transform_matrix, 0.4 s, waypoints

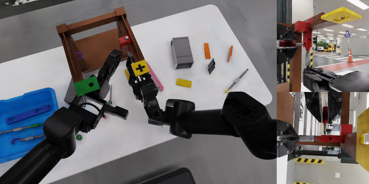R 600 -81 143, 100 4 -1, 4 -100 4, 8. L 593 -28 220, 72 -69 1, 0 -2 -100, 12. Camera 227 17 817, 33 -11 -94, -32 -95 0
right matrix: 0.007 0.037 0.999 0.600 0.043 -0.998 0.037 -0.081 0.999 0.042 -0.008 0.143; gripper: 0.008
left matrix: -0.689 0.001 0.724 0.593 -0.724 -0.019 -0.689 -0.028 0.013 -1.000 0.013 0.220; gripper: 0.012

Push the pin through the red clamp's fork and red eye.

right matrix: 0.007 0.036 0.999 0.600 0.043 -0.998 0.036 -0.082 0.999 0.043 -0.008 0.143; gripper: 0.004
left matrix: -0.690 0.000 0.724 0.593 -0.724 -0.021 -0.690 -0.029 0.016 -1.000 0.014 0.221; gripper: 0.000
